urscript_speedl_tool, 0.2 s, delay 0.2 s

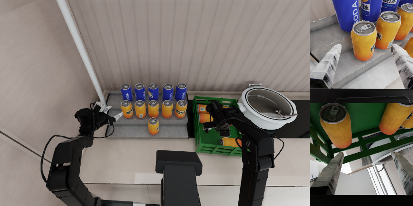R 393 685 416, 52 81 27, 4 -34 94, 81. L -226 609 488, 53 23 82, 84 0 -55, 82. Camera 843, 0 75 67, 100 1 0

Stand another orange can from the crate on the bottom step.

speedl(in_tool([-0.012, -0.021, 0.099, 0.34, 0.02, -0.13]), a=5) # right
rq_move(47) # right
speedl(in_tool([0.000, 0.000, 0.000, 0.00, 0.00, 0.00]), a=5) # left
rq_move(48) # left
